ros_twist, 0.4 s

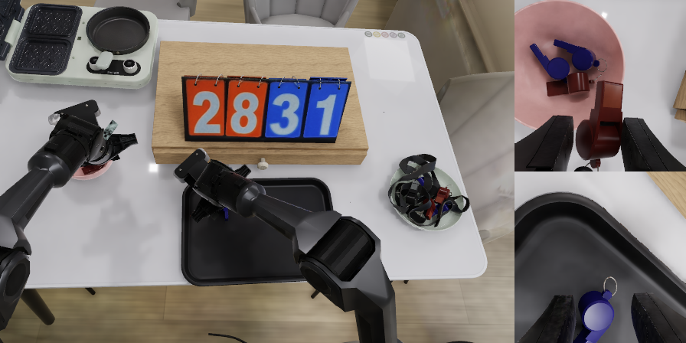R 366 -28 37, 31 -5 -95, 65 -72 25, 37. L 435 219 116, 41 9 -91, 30 -95 4, 29. Camera -9 -8 869, 47 -11 -88, -6 -99 10

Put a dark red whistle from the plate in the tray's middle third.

right_twist: {linear: {x: -0.017, y: -0.161, z: 0.087}, angular: {x: 0.10, y: -0.04, z: -0.42}}
right_gripper: {position: 0.037}
left_twist: {linear: {x: 0.000, y: 0.000, z: 0.000}, angular: {x: 0.00, y: 0.00, z: 0.00}}
left_gripper: {position: 0.000}
